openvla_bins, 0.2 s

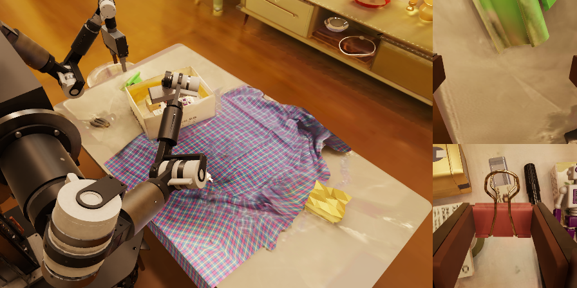R -198 -185 1400, -13 10 99, 96 -25 15, 31. L -430 -352 1500, -2 69 72, 63 57 -53, 74. Camera 1014, 0 -67 -75

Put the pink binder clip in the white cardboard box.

126 137 157 128 128 128 0 128 128 128 128 128 128 255
